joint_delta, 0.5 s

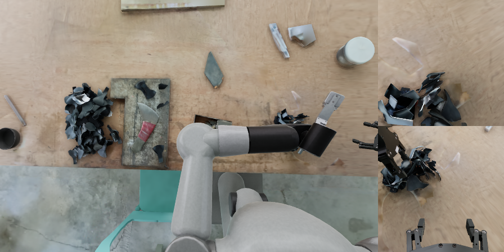R joints -50 57 51 -103 27 17 74, 299 -402 134, 39 58 -71, 82 -57 -3, 69. L joints -68 -5 87 -83 -144 28 69, 299 -208 81, 8 -33 -94, -48 -84 26, 59. Camera 301 192 855, 4 8 -100, -1 -100 -8

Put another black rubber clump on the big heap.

L528481510541540512475498
